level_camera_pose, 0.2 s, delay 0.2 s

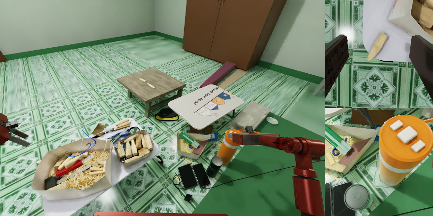R 409 586 482, 0 71 71, 100 -1 1, 94. L -635 534 410, 19 96 22, 67 4 -74, 52. Base. Camera 737, 0 64 77, 100 -1 0
R602646371500571571600499501094 L341634352519596522567504426052 B500500500

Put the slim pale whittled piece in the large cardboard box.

R602647371500571571600499501094 L341640353519596520559505420050
